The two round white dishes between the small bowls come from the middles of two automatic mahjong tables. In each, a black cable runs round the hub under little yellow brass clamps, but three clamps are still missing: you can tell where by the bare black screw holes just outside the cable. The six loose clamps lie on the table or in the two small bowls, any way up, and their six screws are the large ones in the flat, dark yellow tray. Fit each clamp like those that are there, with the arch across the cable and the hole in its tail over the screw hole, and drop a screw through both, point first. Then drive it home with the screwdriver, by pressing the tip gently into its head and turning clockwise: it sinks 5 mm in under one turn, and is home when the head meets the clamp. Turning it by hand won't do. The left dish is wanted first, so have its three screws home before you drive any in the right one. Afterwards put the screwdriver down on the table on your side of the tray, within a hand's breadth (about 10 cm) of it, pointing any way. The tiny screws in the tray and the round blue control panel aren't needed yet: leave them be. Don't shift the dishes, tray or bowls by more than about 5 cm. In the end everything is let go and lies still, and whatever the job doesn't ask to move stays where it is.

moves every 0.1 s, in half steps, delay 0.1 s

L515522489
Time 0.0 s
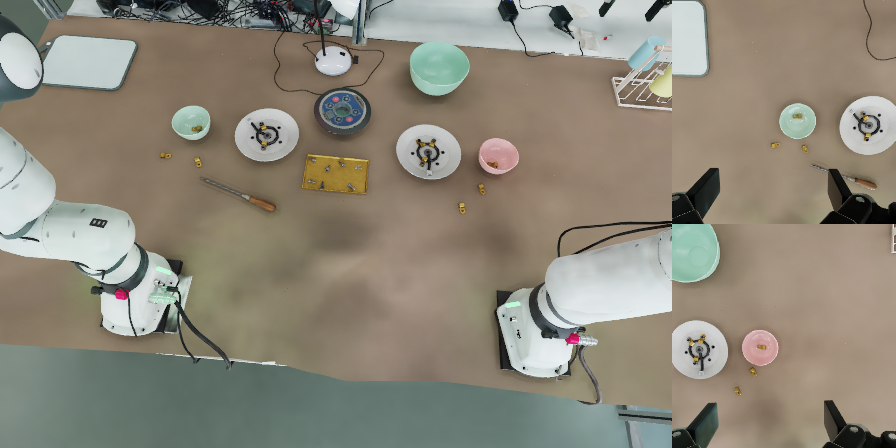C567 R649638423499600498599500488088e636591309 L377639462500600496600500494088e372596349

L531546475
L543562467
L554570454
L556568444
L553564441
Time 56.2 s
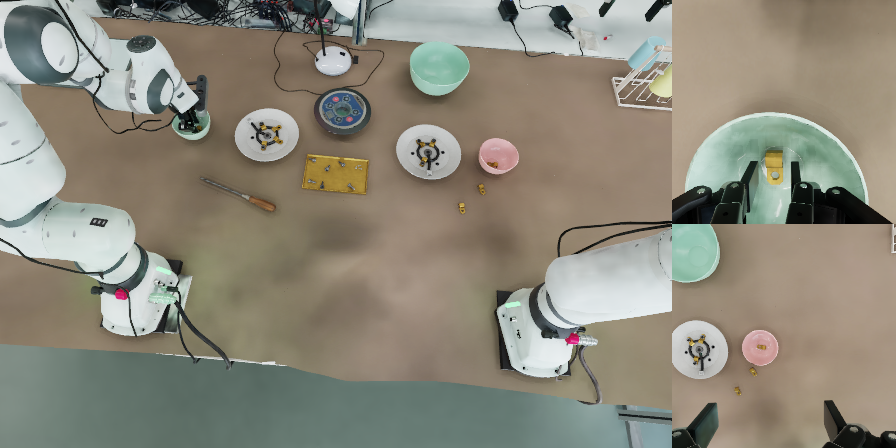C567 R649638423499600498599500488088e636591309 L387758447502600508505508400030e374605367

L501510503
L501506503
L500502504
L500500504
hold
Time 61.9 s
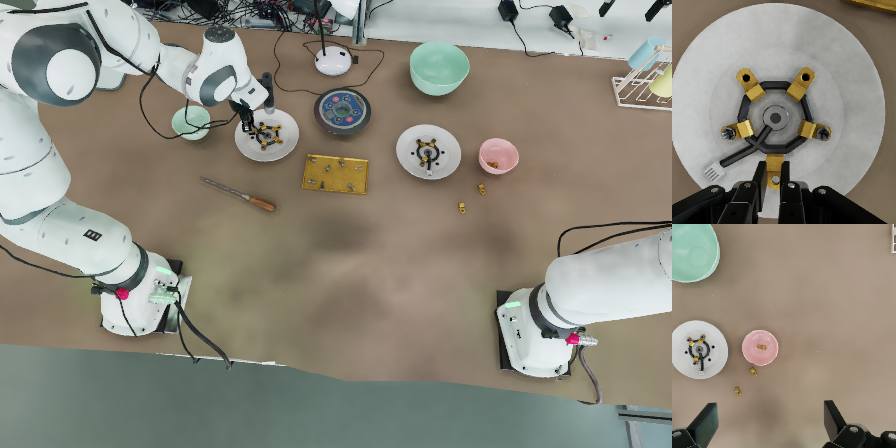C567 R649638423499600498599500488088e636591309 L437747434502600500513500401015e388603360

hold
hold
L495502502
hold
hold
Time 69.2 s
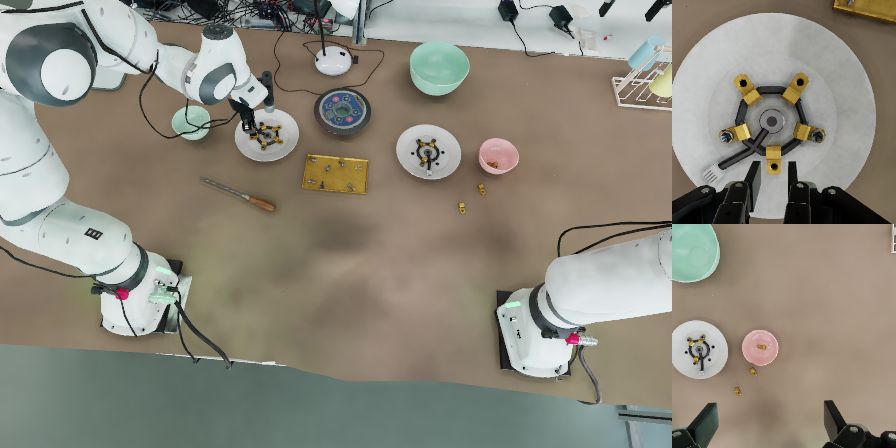C567 R649638423499600498599500488088e636591309 L440745433506600498512498401025e387602359

L559452446496518471500
L547462443499516476500
L549476439500514478500
L552486436500514478500
L548492441501512481500
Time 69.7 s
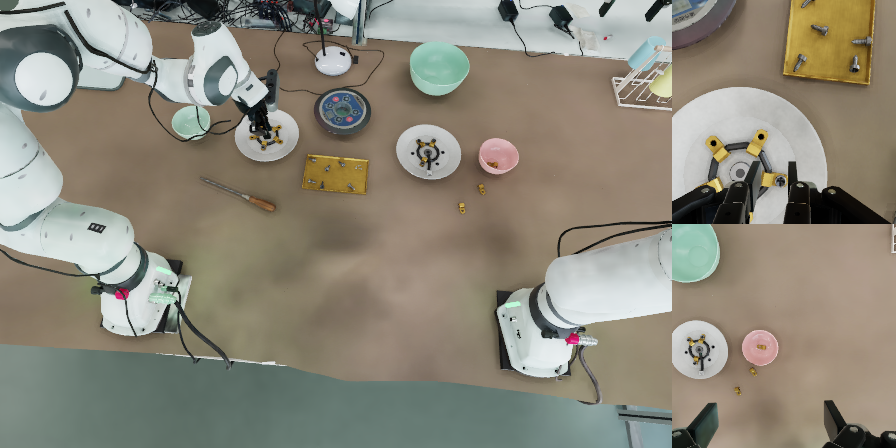C567 R649638423499600498599500488088e636591309 L453738425525597493500493400025e385599355

L553500441501512481500
L555504440501512481500
L551506445500512483500
L554514443501512481500
L559524446502512479500
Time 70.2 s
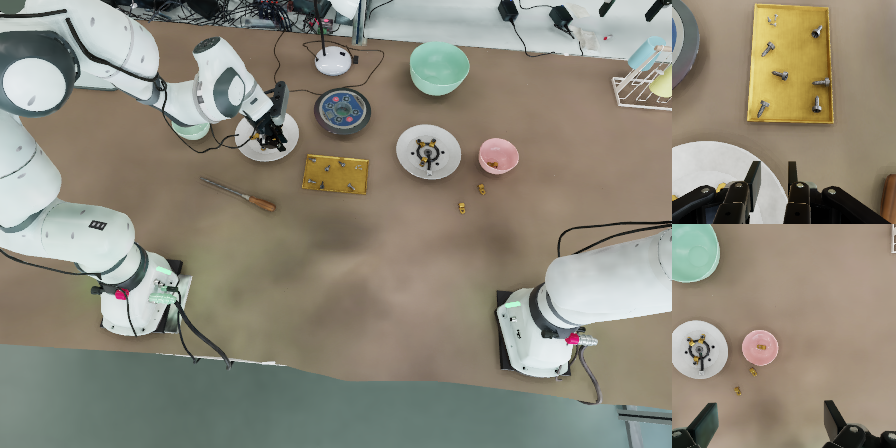C567 R649638423499600498599500488088e636591309 L465738413538592490491493401025e385599353

L555528450501512481500
L559544452500512478500
L559550456498512478500
L556554459498510478500
L542544473498508484500
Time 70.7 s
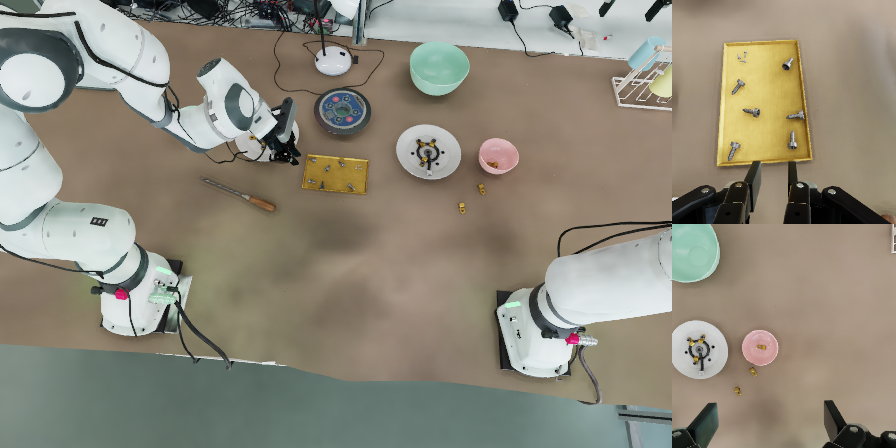C567 R649638423499600498599500488088e636591309 L475742404549586488482497402025e386601357

L539542483498506484500
L536538490498506484500
L537534493498504482500
L534532494498504484500
L534530494497502486500
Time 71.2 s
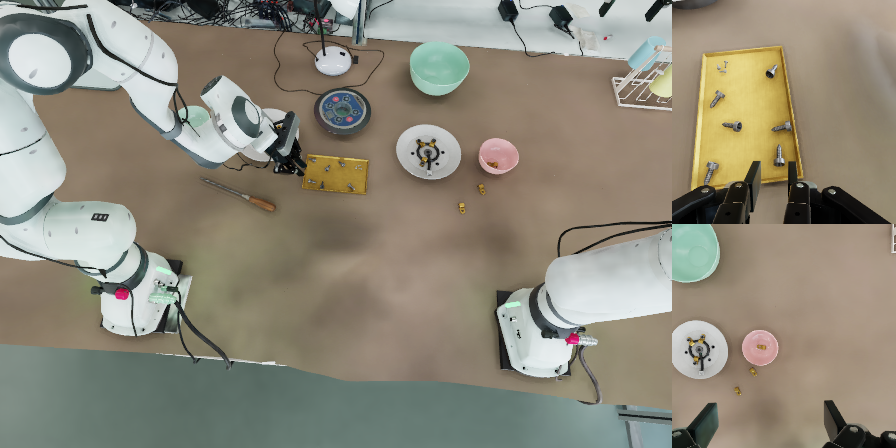C567 R649638423499600498599500488088e636591309 L478748399555582486477499403025e384607368

L532526495496502488500
L532522495498502489500
L529520496498502489500
L529518496498500489500
L525514497497500490500
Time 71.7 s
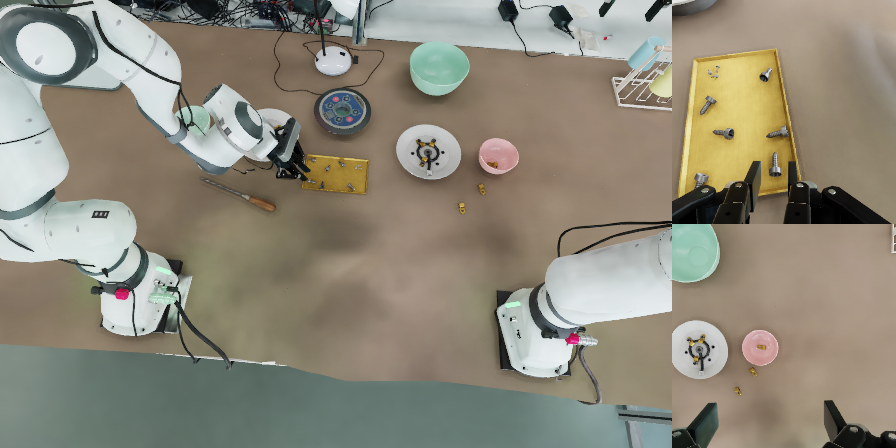C567 R649638423499600498599500488088e636591309 L481752398559579484474500403026e381613375

L522510498497500492500
L522508500498498493500
L519504501
L517502500
L517502500
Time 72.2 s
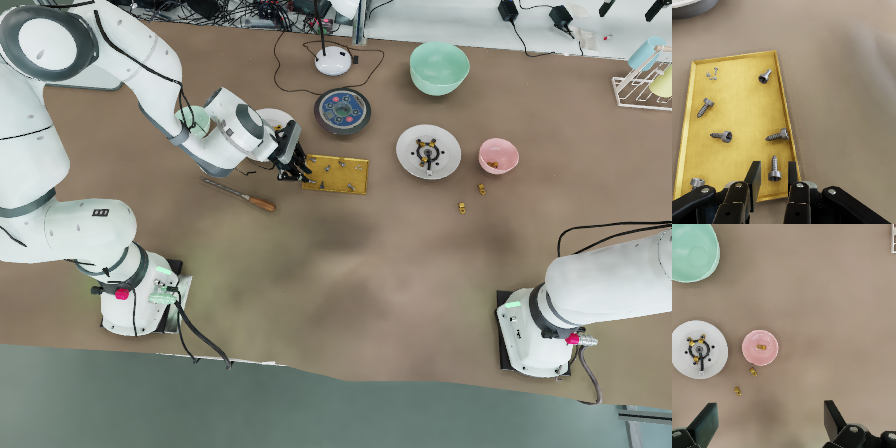C567 R649638423499600498599500488088e636591309 L482754397561578484474501403026e379616379

L515502499
L513504501
L511504500
L506502500
hold
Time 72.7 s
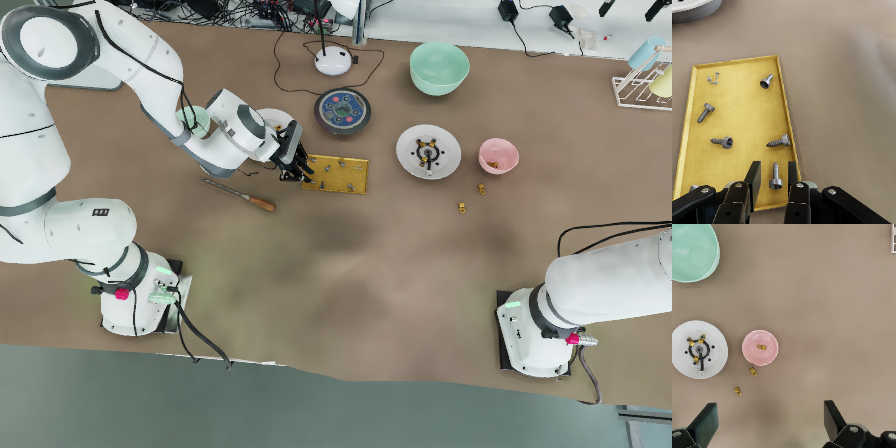C567 R649638423499600498599500488088e636591309 L484754397562577484475500403026e378618381

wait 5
L496500500
L496500500
L496500499
L496500499
L496506499499498502500
L496512499499494502500
L497512497499494502500
L500516494500492500500
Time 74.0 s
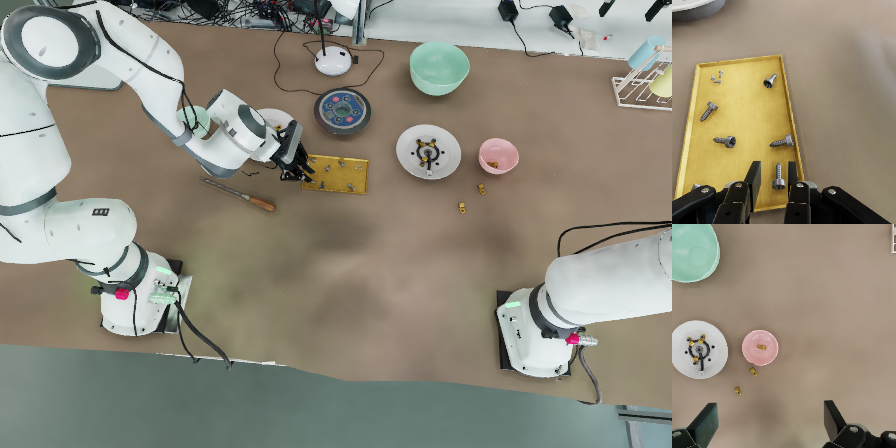C567 R649638423499600498599500488088e636591309 L484754398562577485477500403026e378620382

L504522491498492499500
L504522489496492499500
L504520491495496496500
L505514493495498496500
L506508496
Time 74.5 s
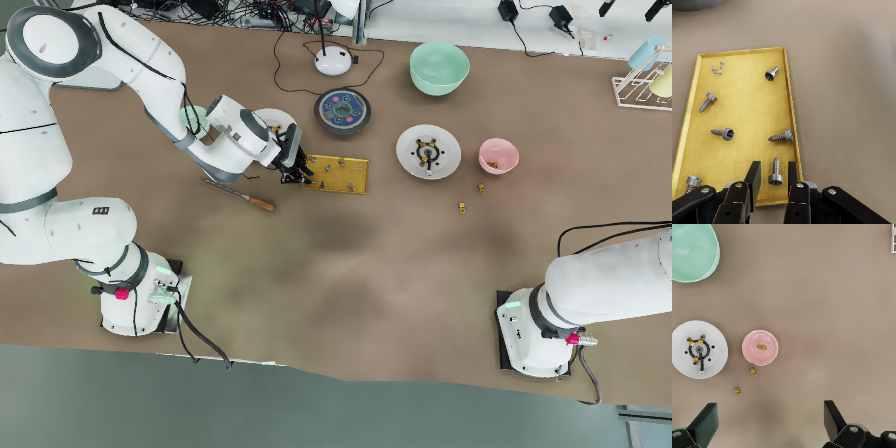C567 R649638423499600498599500488088e636591309 L483757397562578488480501402026e376623385

L507504498
L509502499
L509502499
L506502500
L504502501
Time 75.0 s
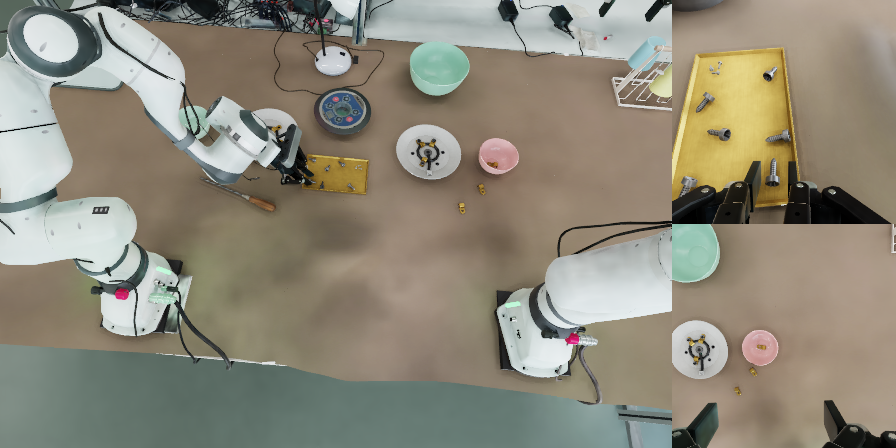C567 R649638423499600498599500488088e636591309 L483757397563577487481500402026e375625386

hold
hold
hold
L500504500
L500506500
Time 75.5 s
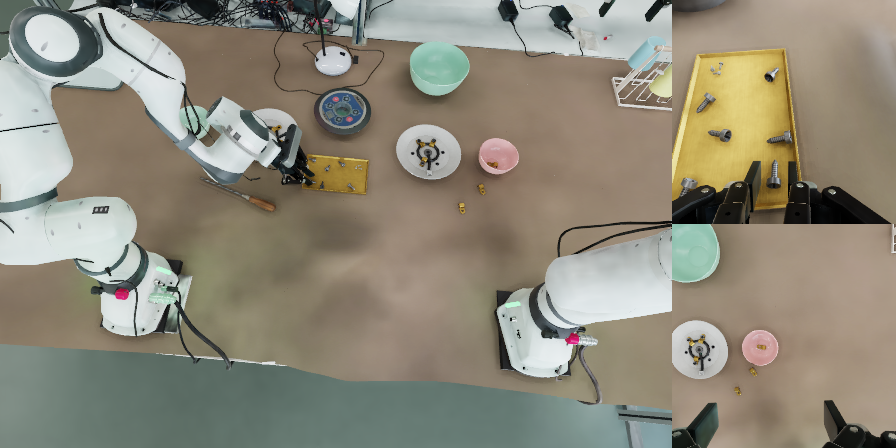C567 R649638423499600498599500488088e636591309 L484757397563576487481499402026e375626387

L500510500
L500512500
L500514500
L500514500
L500512500
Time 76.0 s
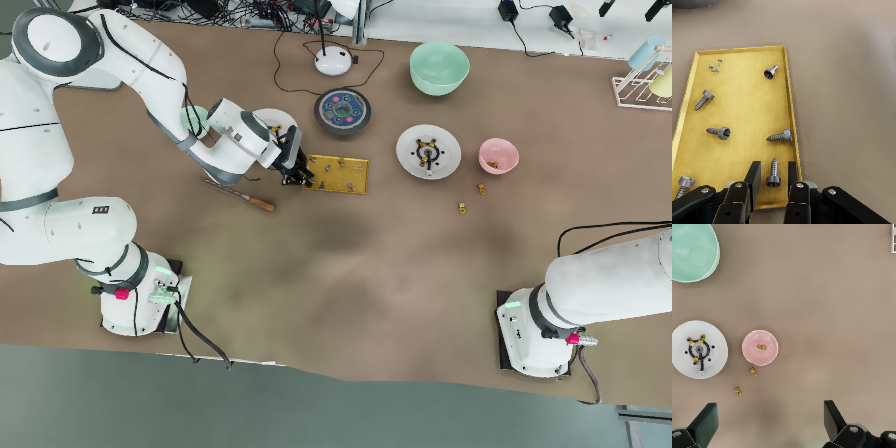C567 R649638423499600498599500488088e636591309 L484759397563577487481499402026e375627388

L500508500
L500504500
hold
hold
hold
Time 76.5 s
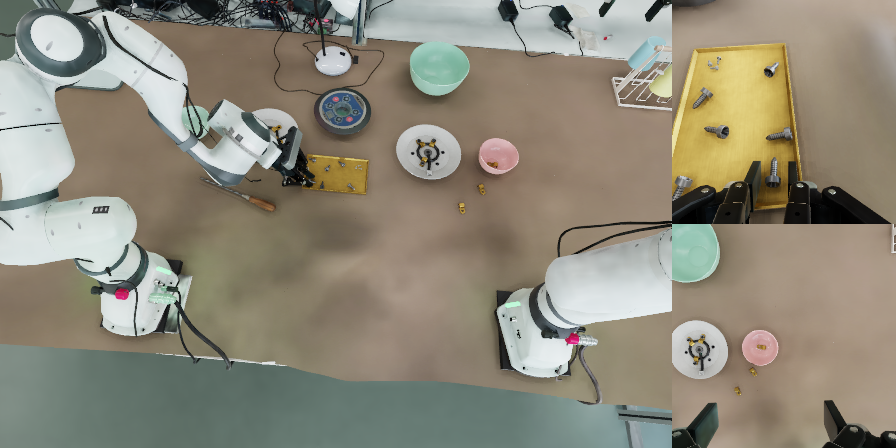C567 R649638423499600498599500488088e636591309 L484760397563576487481499402026e374629389

L498502499502500501475
L498502499502500501475
L501500498500500500476
L499502497500502500488
L498500499500500500488
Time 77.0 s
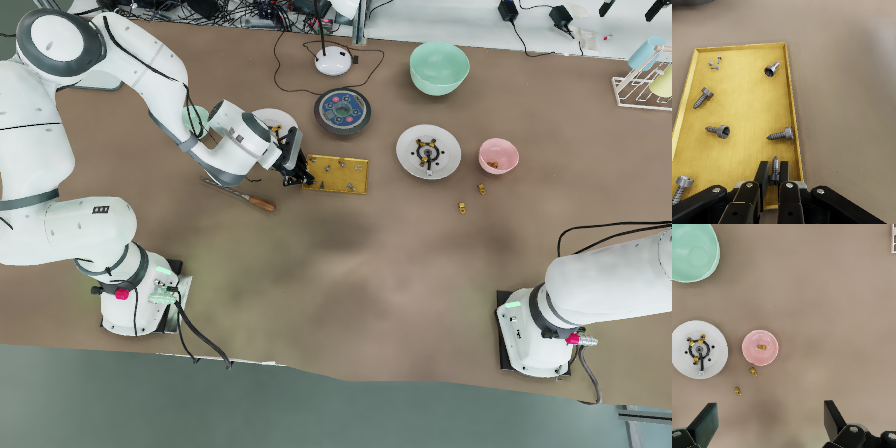C567 R649638423499600498599500488088e636591309 L484760397563577488481500402012e374629389

L498500499500500500488
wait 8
L499486497
L499474497
L493454508498498512490
L491452512497498514490
L482430525494494528490
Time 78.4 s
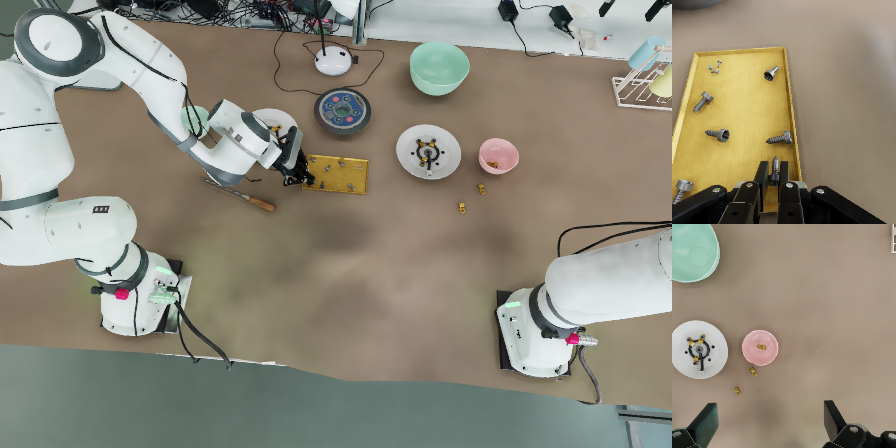C567 R649638423499600498599500488088e636591309 L484759397563576487481498402012e376627387

L472414541495492541490
L467400552495490552490
L466390562498486555490
L468390567498484551490
L471404570497482548490
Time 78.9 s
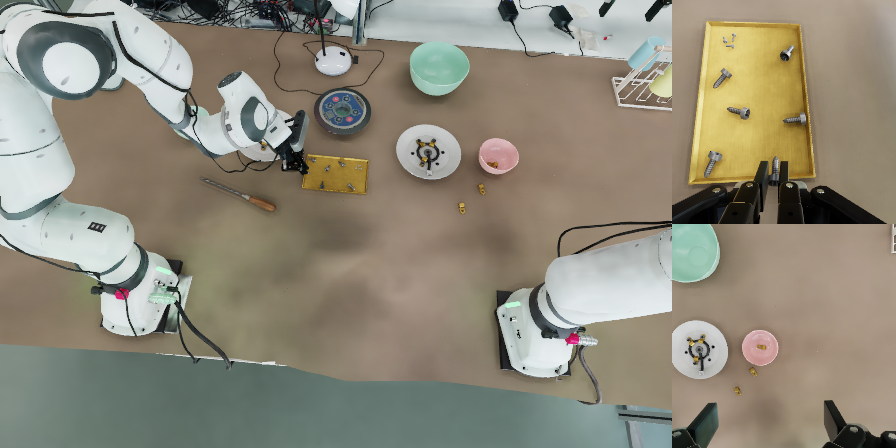C567 R649638423499600498599500488088e636591309 L479752404542589483486488402012e391609367

L469424576495482547490
L469442580495480547490
L474448584495480547490
L479452584497480546490
L484458586497480546490
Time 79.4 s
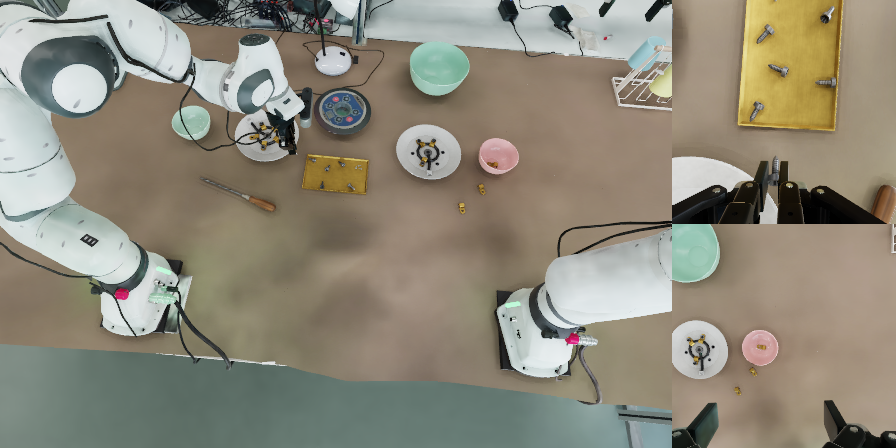C567 R649638423499600498599500488088e636591309 L469743415513598483499483401012e396605359

L488468587499480547490
L488474587499480549490
L490480588500480549490
L490482588502480550490
L492484587506482552490
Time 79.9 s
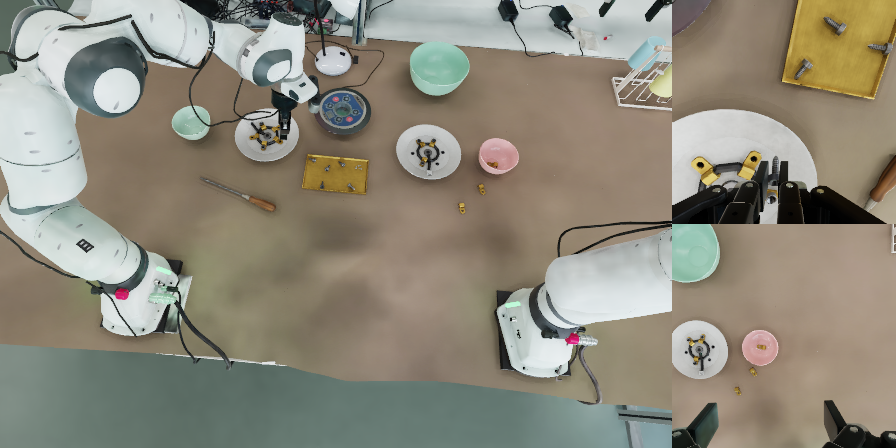C567 R649638423499600498599500488088e636591309 L462742427485597480513482402012e403612365

L495486581507482550490
L505480564507486537490
L509480555509488533490
L507476550509488531490
L506470547511488532490
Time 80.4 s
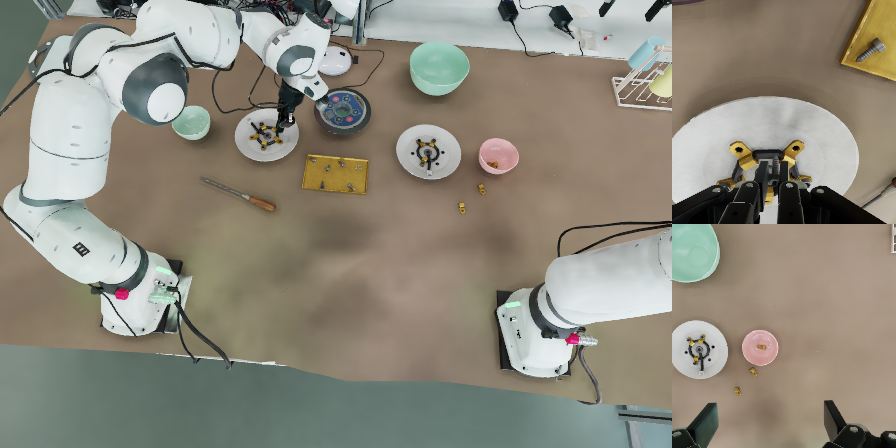C567 R649638423499600498599500488088e636591309 L457747437462590478523487404012e413627372

L510466540510490525490
L514466535510492523490
L515466529511494521490
L515464529511494521490
L511468528512494524490
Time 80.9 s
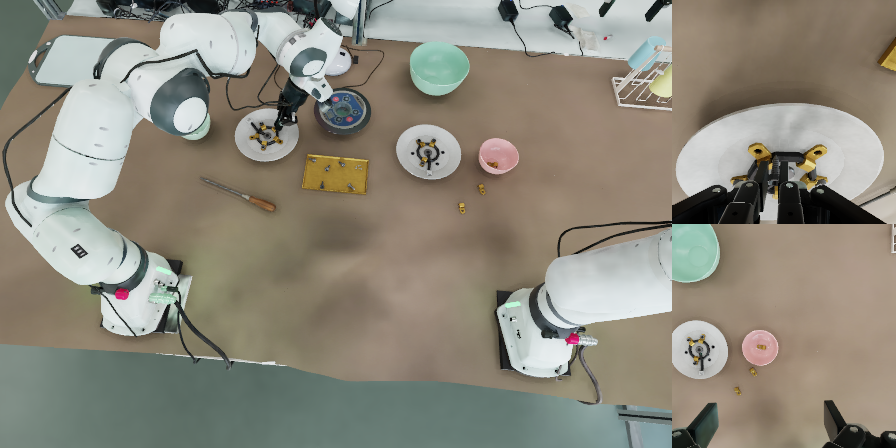C567 R649638423499600498599500488088e636591309 L456749441451584478528491405012e419637375

L509470527512492524490
L510468523511494521490
L511464521509496516490
L511462521508496512490
L509462521510496508490
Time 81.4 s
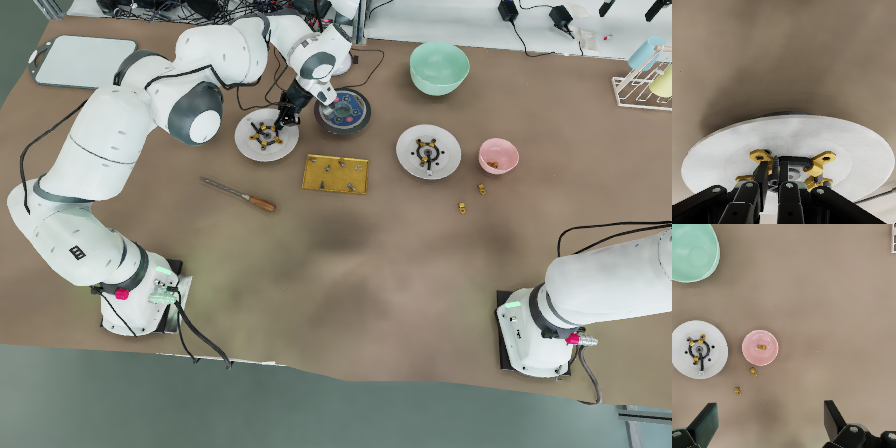C567 R649638423499600498599500488088e636591309 L456751442444580477531495405012e423644376

L509462521510498506490
L510462519510498506490
L510462519510498506490
L511464517509498505490
L512468509505500504490
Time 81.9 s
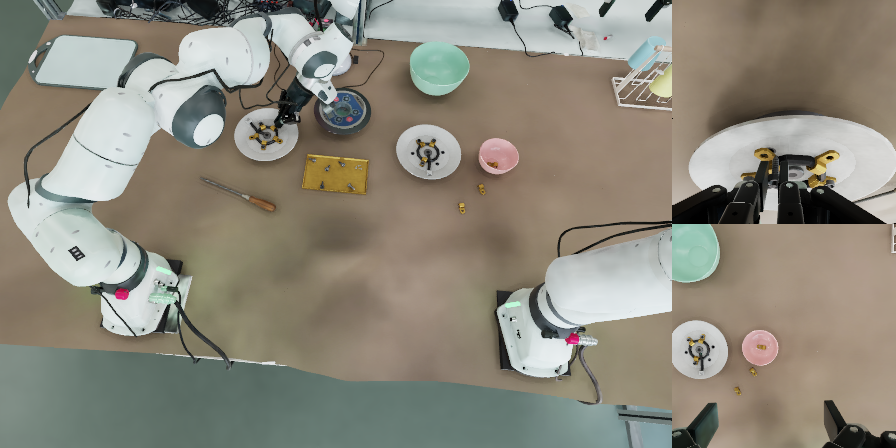C567 R649638423499600498599500488088e636591309 L455749444442579479532498405012e424646376

L511480500
L508492495
L503502493
L498506495
L497504497
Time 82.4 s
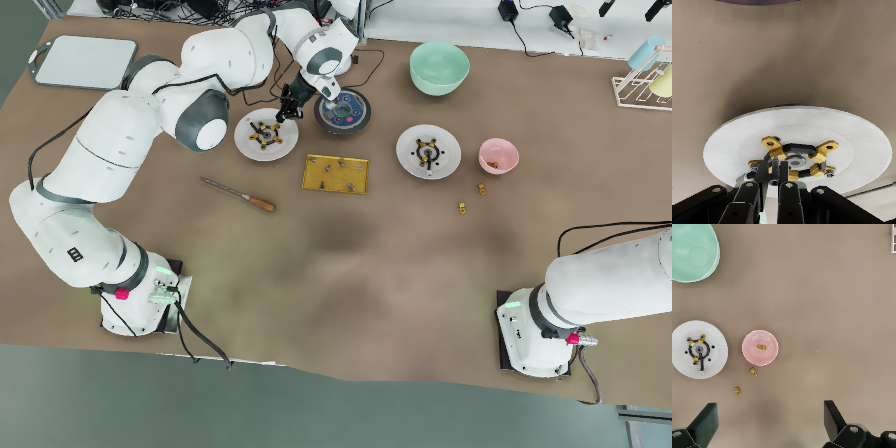C567 R649638423499600498599500488088e636591309 L457745445441578481531500405012e425647375

hold
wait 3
L500504500501496498490
L500508500503494499490
L500514500503492499490
L500520500504492500490
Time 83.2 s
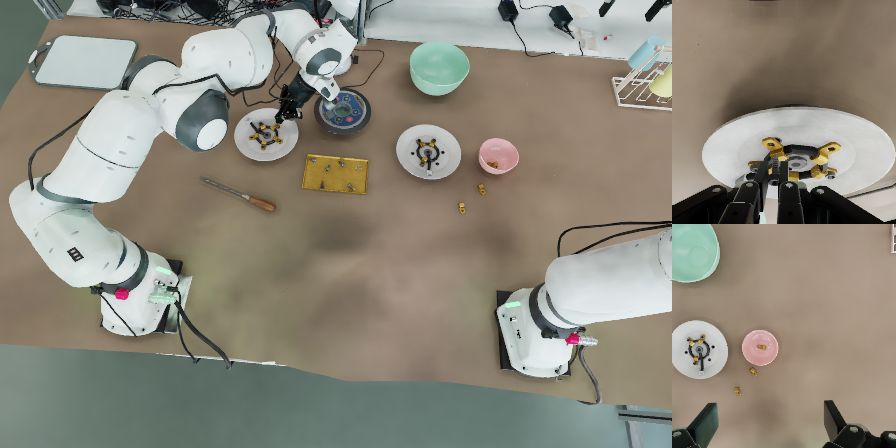C567 R649638423499600498599500488088e636591309 L456746445441578480533501406012e425647375

L503518499
L504516500
L506512500
L506510500
L508508501
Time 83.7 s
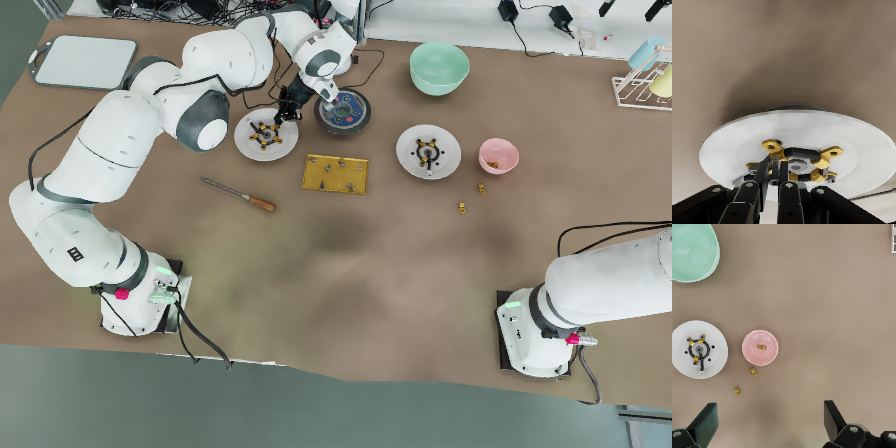C567 R649638423499600498599500488088e636591309 L456747445441578480535503406012e425648376

L508508501
L508508501
L506508500
L503506499
L500504500
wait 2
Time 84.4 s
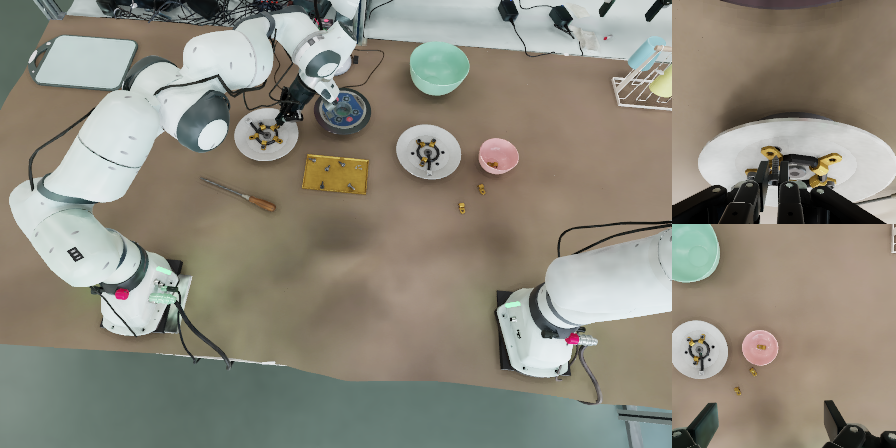C567 R649638423499600498599500488088e636591309 L457749445442579480536503407012e425648376

hold
hold
L500502500
L500506500
L500506500
L500504500
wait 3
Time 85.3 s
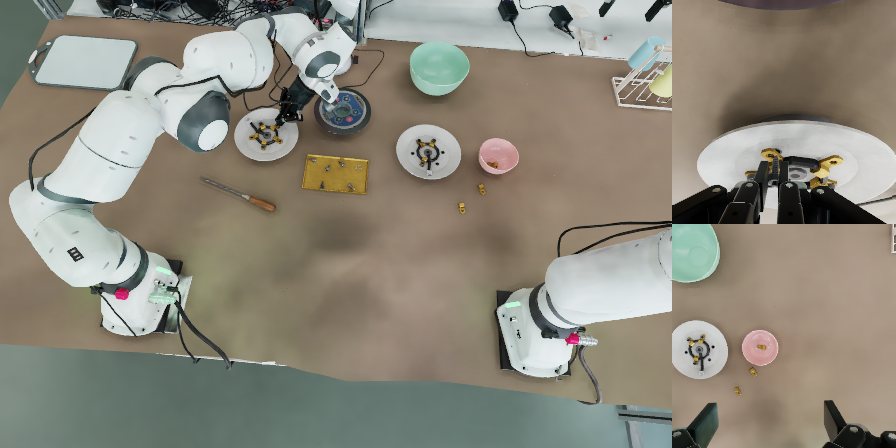C567 R649638423499600498599500488088e636591309 L456749445442579480536503407012e425648376

L500504500
L500508500
L500506500
L500506500
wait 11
L500506500
L500510500
L500510500
L500510500
L500510500
L500510500
L500510500
L500510500
L500510500
L500510500
L500510500
L500510500
L500510500
L500510500
L500510500
L500498500
L500488500
L500478500
L500466500
L500466500
L500468500
L499468497
L497468497
L497470497
L497470497
L497470497
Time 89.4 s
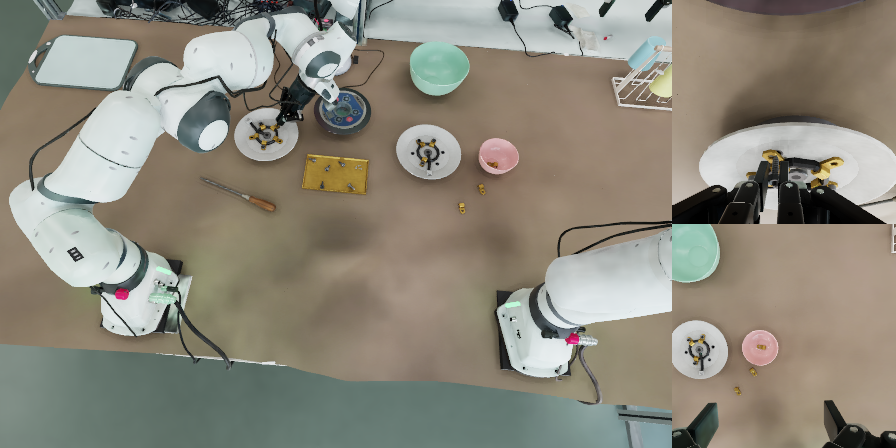C567 R649638423499600498599500488088e636591309 L457749445442579480536503407012e425648376

L496474494
L496480494
L496490494
L496500494
L496506494
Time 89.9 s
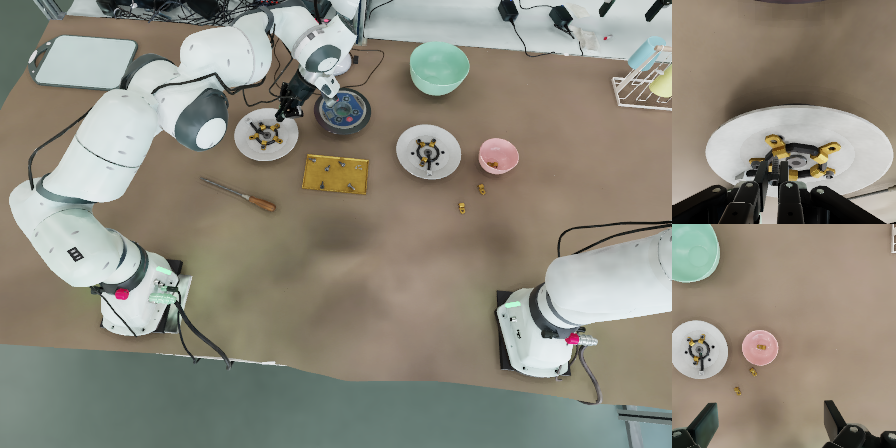C567 R649638423499600498599500488088e636591309 L457745445442579480536503407012e425647375

L498506495
L499504497
hold
hold
hold
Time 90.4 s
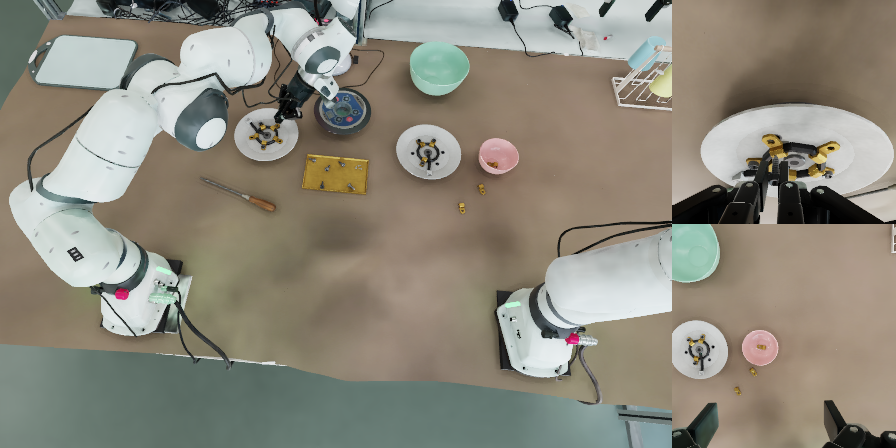C567 R649638423499600498599500488088e636591309 L456745445441578479536503407012e424646375

hold
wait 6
L501508503
L501512503
L501516503499498502490
L503522503
